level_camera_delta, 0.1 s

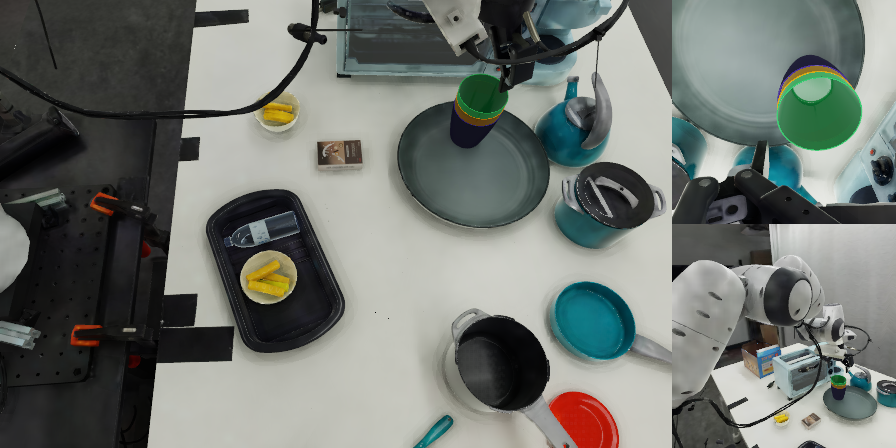R 228 514 510, 18 98 6, -33 0 94, 88. Camera 692, 1 90 44, 100 -1 0

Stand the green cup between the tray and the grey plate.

R504504500500499499500
